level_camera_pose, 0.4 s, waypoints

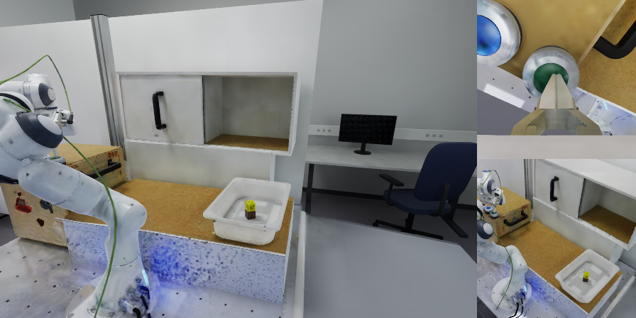R -808 300 1049, 2 100 1, 96 -2 27, 0. Camera 561, 0 29 96, 100 0 0
R298575512502600501596498527000

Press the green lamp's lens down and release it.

R297573512500600500597500526000
